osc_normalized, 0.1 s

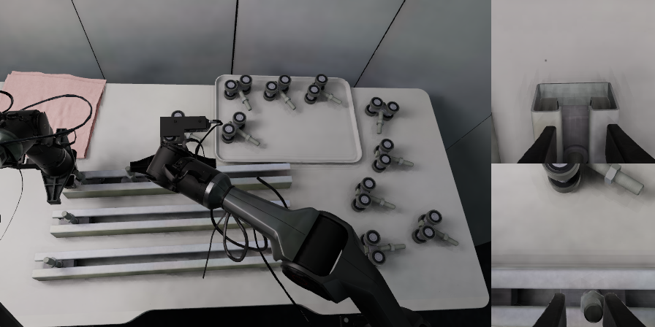R 363 99 111, 43 6 -90, 6 -100 -4, 22. L 354 335 54, 0 0 -100, 100 5 0, 30. Camera 28 22 843, 42 -9 -90, -3 -100 9

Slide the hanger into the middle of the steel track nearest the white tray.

[0.042, -0.061, 0.032, 0.013, -0.019, 0.086, 0.41, 0.000, 0.003, 0.000, 0.003, 0.008, 0.003, 0.39]
